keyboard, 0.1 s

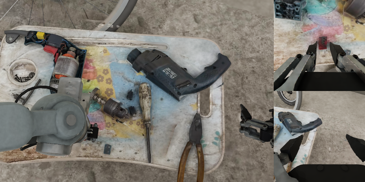R 273 812 295, -13 60 79, 99 1 16, 92. L -129 947 258, 3 98 17, 99 -1 -12, 28. Camera 960, 0 93 37, 100 0 0

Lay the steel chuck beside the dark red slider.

L> r2
